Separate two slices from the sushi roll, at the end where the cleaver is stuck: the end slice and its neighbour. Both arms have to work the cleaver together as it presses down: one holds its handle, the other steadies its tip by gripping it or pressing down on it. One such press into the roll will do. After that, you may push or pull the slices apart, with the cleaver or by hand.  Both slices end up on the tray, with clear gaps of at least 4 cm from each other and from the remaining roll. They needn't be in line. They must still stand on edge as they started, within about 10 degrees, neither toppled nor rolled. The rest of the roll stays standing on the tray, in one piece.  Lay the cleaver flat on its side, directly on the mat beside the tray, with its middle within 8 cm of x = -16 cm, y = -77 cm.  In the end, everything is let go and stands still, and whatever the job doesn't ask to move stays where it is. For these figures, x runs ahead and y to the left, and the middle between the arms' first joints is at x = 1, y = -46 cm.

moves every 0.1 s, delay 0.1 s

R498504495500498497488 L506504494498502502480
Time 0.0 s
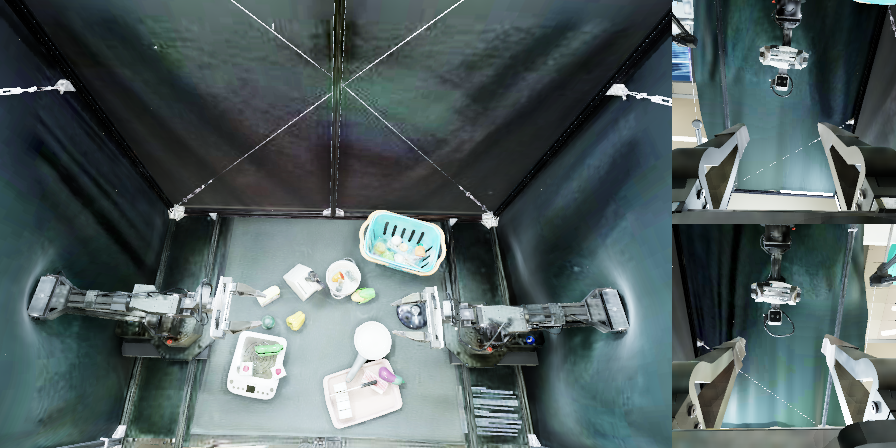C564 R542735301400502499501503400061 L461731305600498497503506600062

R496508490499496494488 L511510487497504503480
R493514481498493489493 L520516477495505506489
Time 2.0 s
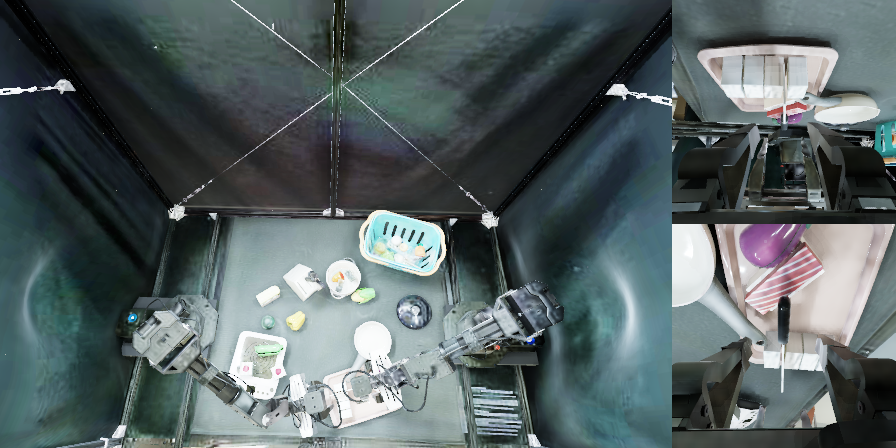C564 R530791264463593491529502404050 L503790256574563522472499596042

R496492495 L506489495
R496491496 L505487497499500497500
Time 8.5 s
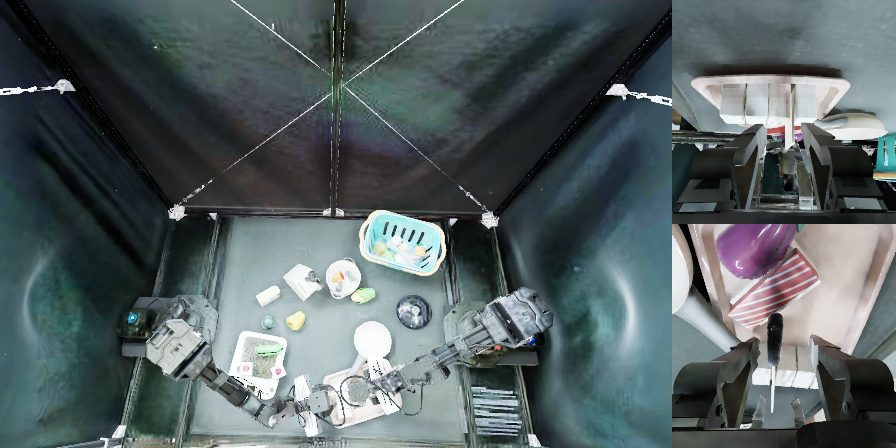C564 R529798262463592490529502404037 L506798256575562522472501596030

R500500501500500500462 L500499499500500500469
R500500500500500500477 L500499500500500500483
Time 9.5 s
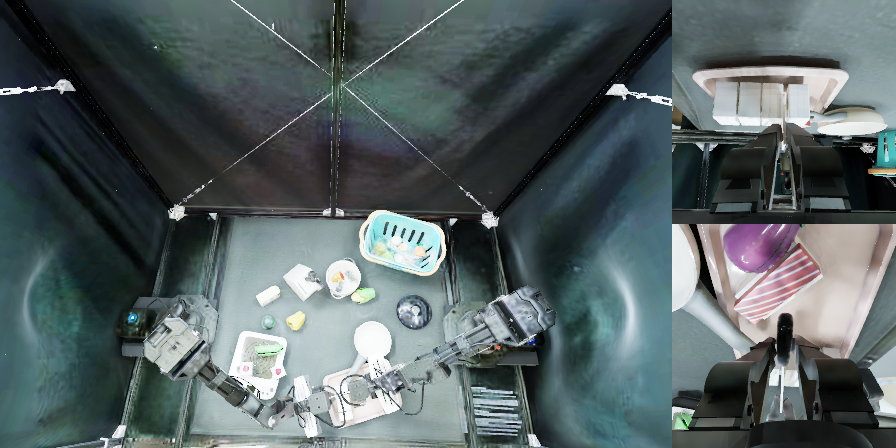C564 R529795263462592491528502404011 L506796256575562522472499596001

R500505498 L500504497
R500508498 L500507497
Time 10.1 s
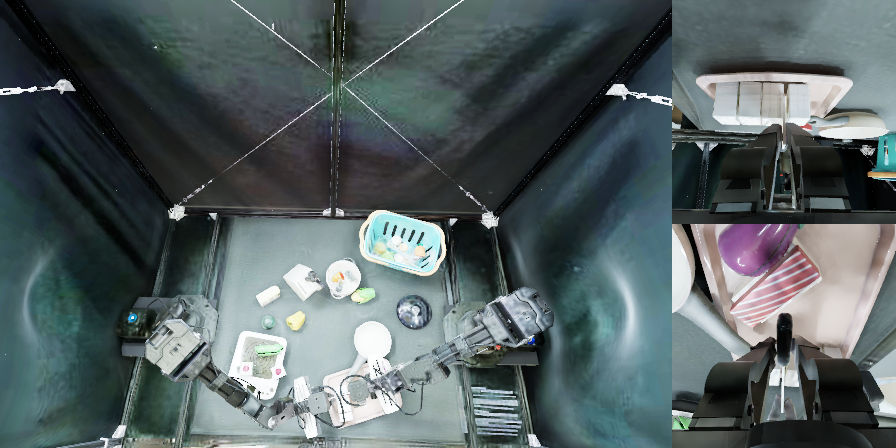C564 R529797262462592490528502404011 L506798255576562521472501596001

R502505500 L497512502
R502504500 L497511501
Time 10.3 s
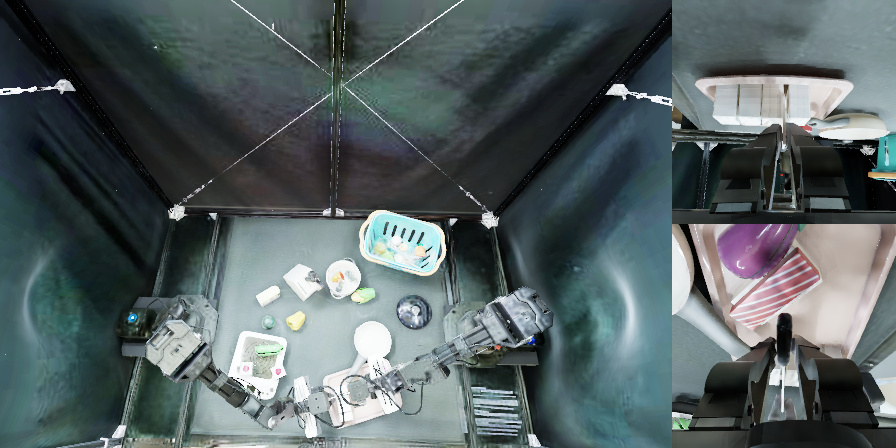C564 R529798262462592490528502404011 L506798255576561521472501596001

R502503500 L496510501
R502503499 L496510502
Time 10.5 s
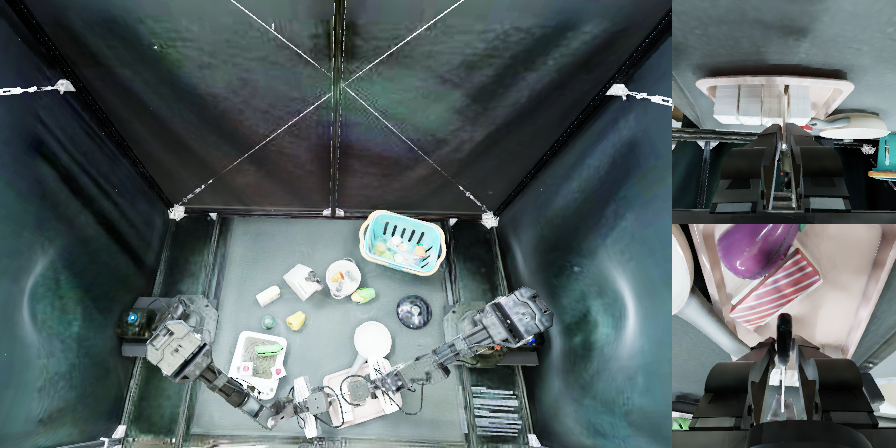C564 R529798262462592490529502404011 L506798255577561521472502596001

R502503500 L497510502
R502503499 L496510502
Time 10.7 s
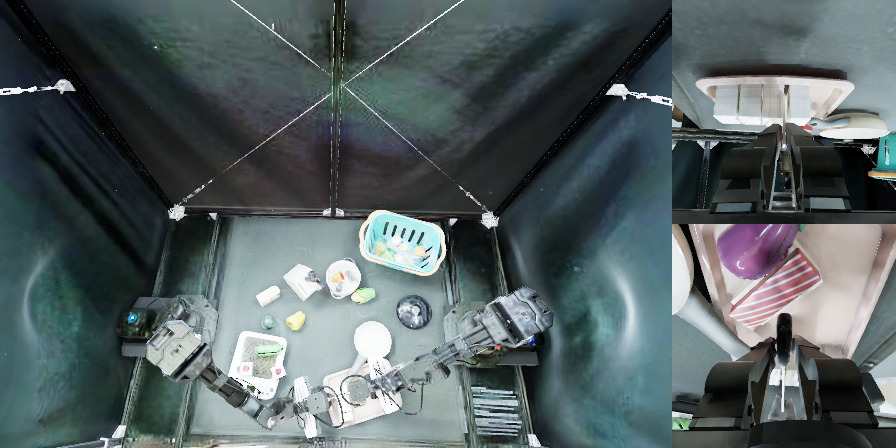C564 R529798262462592490528502404011 L506798255577561521472502596001

R502503499 L496510502
R502503500 L497509502
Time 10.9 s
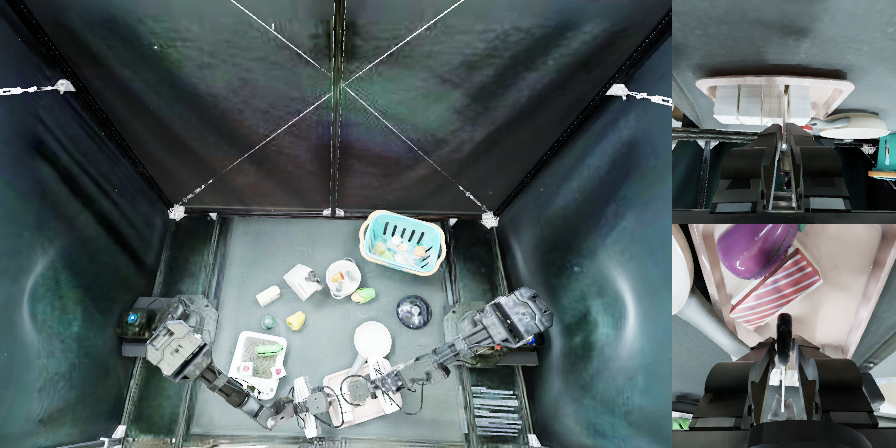C564 R529798262462592490528502404011 L506799255577560521472501596001

R502502500 L497509502
R502502500 L497509501
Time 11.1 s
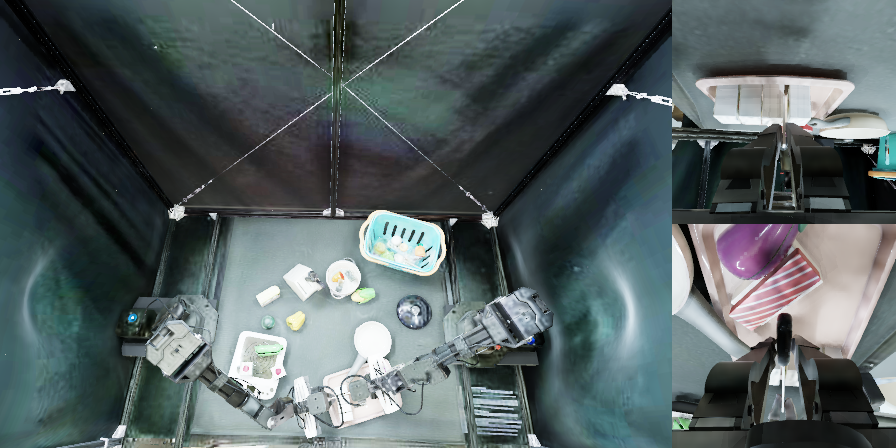C564 R529798262461592490528502404011 L506799255577560521472501596001

R501502500 L497508502
R502502500 L497508502
R502502500 L497509502
R502502500 L497509501
R501502500 L497508502
R501502500 L497508502
R502502500 L497508501
L497508501
R502502500 L497508502
R501502500 L497508501
R501500500 L499501501501500502514
R500498500 L500493501501500502505
L506489501502500502540
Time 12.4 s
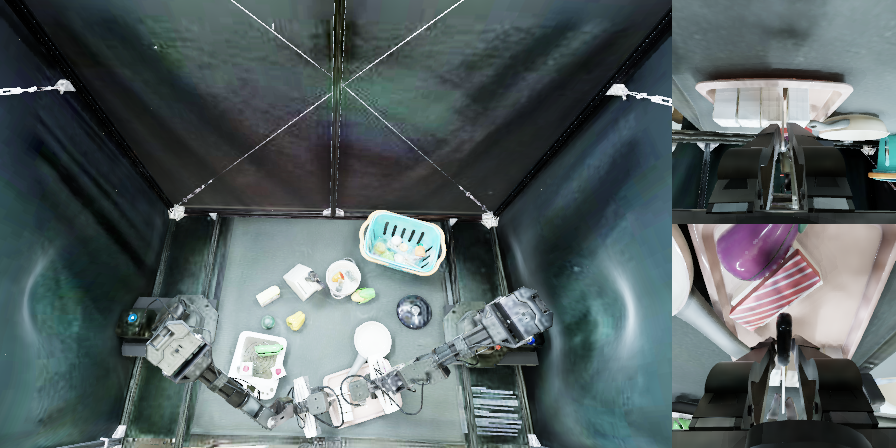C564 R529798262462592491528502404010 L505800255575562522473500596008

R499498499 L515482501503500500540
R499497498 L521479502504499499540
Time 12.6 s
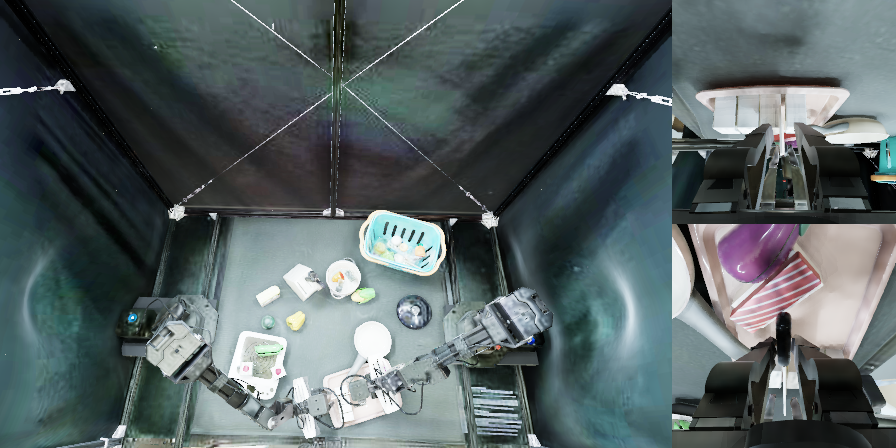C564 R529798262462592491528502404010 L505799254574563522474497597037

R499497498 L521481505505499499524
R498497498 L518485507504498499510
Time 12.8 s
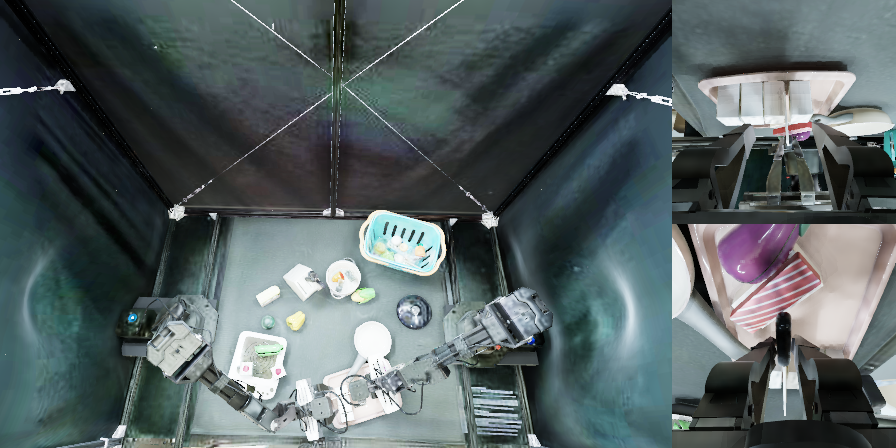C564 R529798262462592491528502404010 L508797254574563524475493596058

R498498499 L514491506503499499500
R498497499 L511495507
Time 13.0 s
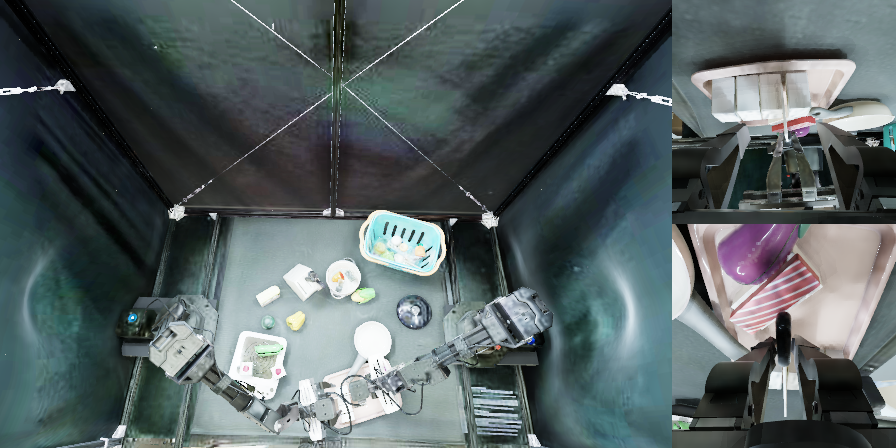C564 R529798262463592491528502404010 L509796255573563525474491596060

R498498499 L507498506
R498498500 L505497506
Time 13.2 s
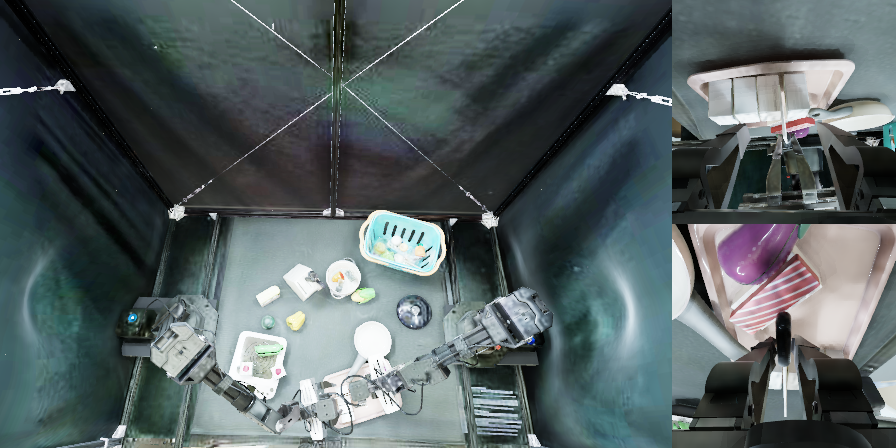C564 R529798262463592491528502404010 L509797256573563526475490596060

R498498500 L503499506
R498498500 L501501506
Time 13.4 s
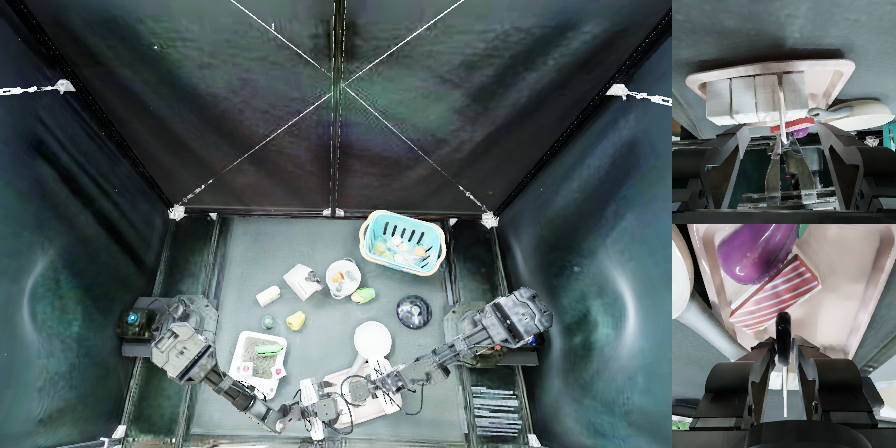C564 R529798262463592491529502404010 L509797256574562526474490596060

R498498500 L502500506
R498498500 L503497504
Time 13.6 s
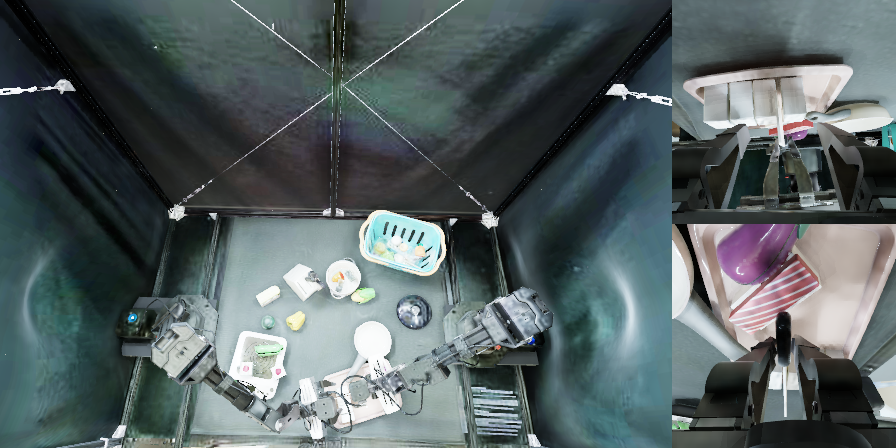C564 R529798262463592491529502404010 L509798256574562526474490596060

R498498500 L504496504
R499499501 L504496504
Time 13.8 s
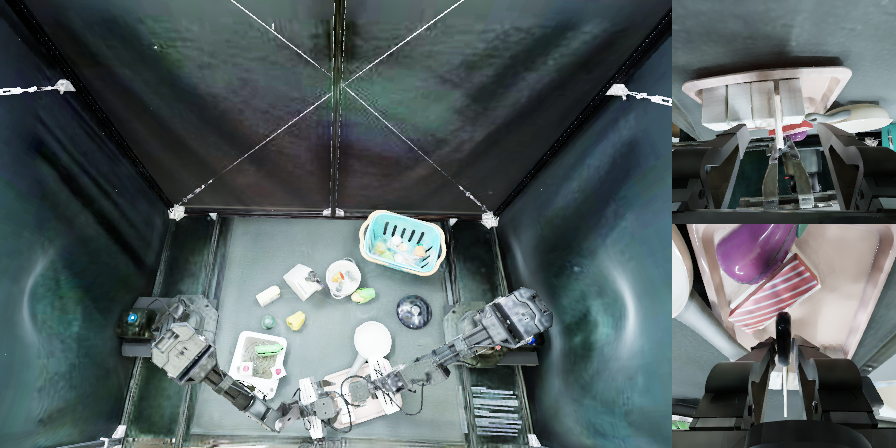C564 R529798262463592491529502404010 L509798256574562526474490596060

L504495504
L504495504
L504495504
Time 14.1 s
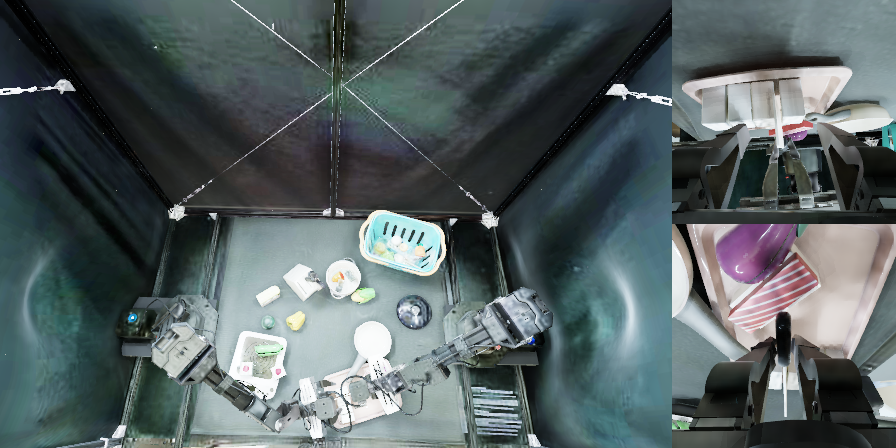C564 R529798262463592491529502404010 L509798256574562526474490596060

L503496503
L502497501
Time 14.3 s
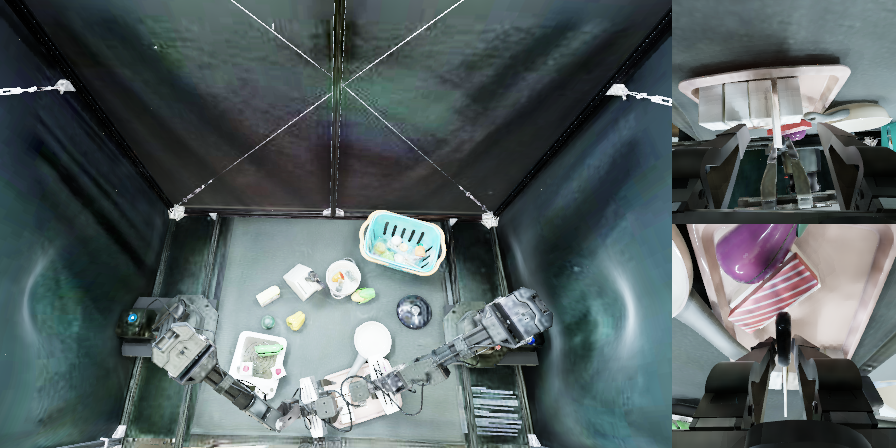C564 R529798262463592491529502404010 L509798257574562527474490596060

L502496500
L501497500
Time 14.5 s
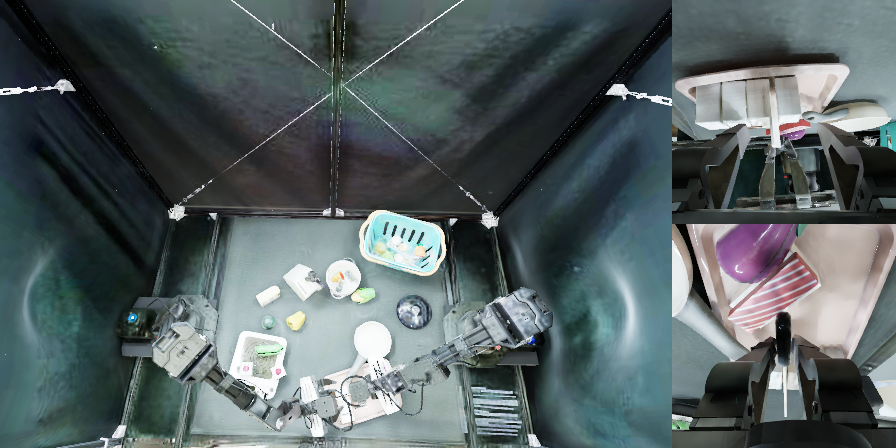C564 R529798262463592491529502404010 L509798257574562527474490596060

L501497499
L500498499
L500498499
L500498499
L500498499
L500498499
L501498499
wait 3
L500503500
L500507499
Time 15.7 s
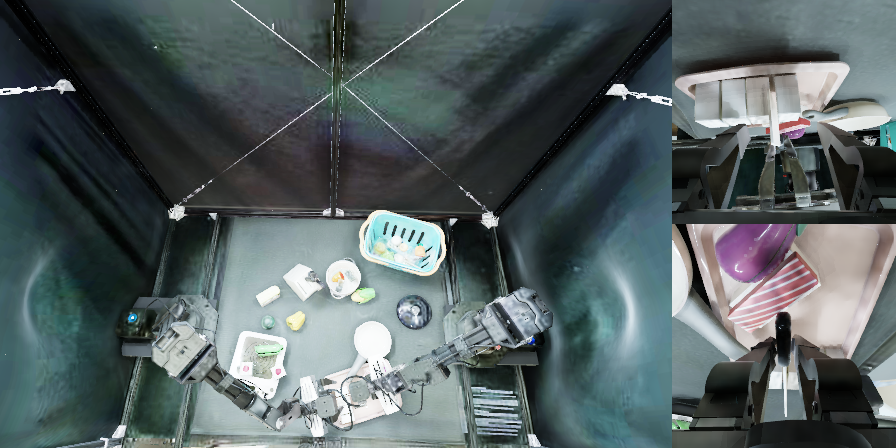C564 R529798262463592491529502404010 L509798257574562527474490596060

L499511500
L498513500
